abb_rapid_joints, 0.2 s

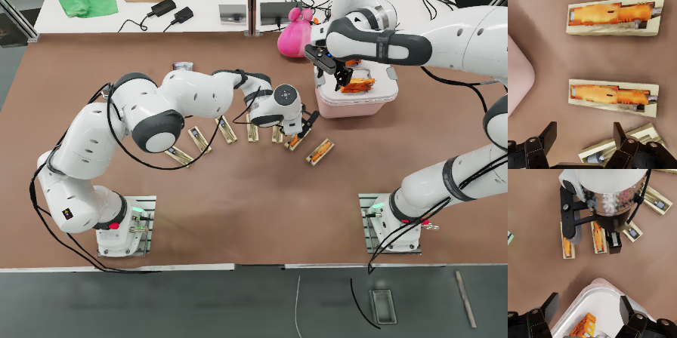R joints 14 -8 18 -125 1 113 -97, 413 -262 284, -6 -7 -100, 78 62 -9, 78. L joints -59 47 -4 -87 23 153 49, 378 -167 59, 27 -24 -93, -71 60 -37, 74. Camera -233 21 1052, 38 -1 -93, -2 -100 0
T_ROB_R: MoveAbsJ [14.0,-7.8,18.0,-124.7,1.4,113.3,-96.6], vmax, fine, tool0;
T_ROB_R: g_MoveTo 78.5;
T_ROB_L: MoveAbsJ [-58.8,47.2,-4.4,-87.4,23.3,153.1,48.9], vmax, fine, tool0;
T_ROB_L: g_MoveTo 74.1;

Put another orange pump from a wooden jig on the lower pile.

T_ROB_R: MoveAbsJ [14.9,-6.8,17.8,-132.4,4.7,123.3,-101.6], vmax, fine, tool0;
T_ROB_R: g_MoveTo 78.3;
T_ROB_L: MoveAbsJ [-59.1,44.0,-4.4,-94.3,36.6,160.7,66.6], vmax, fine, tool0;
T_ROB_L: g_MoveTo 73.7;
